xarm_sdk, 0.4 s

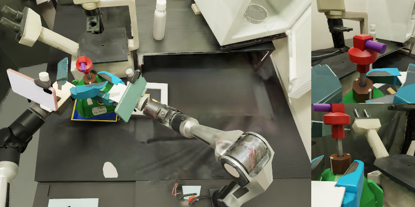R 408 138 231, 60 80 1, 80 -60 0, 54. L 419 151 294, 78 -62 -4, -62 -78 0, 19. Camera -2 10 846, 45 -10 -89, -12 -99 5
right.set_servo_cartesian([408.0, 138.1, 230.9, 23.7, -89.4, -150.6])
right.set_gripper_position(350)
left.set_servo_cartesian([418.7, 151.0, 293.5, 176.6, -87.5, -35.0])
left.set_gripper_position(126)

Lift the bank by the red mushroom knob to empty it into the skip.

right.set_servo_cartesian([417.8, 147.6, 229.1, 33.6, -89.7, -160.7])
right.set_gripper_position(354)
left.set_gripper_position(83)
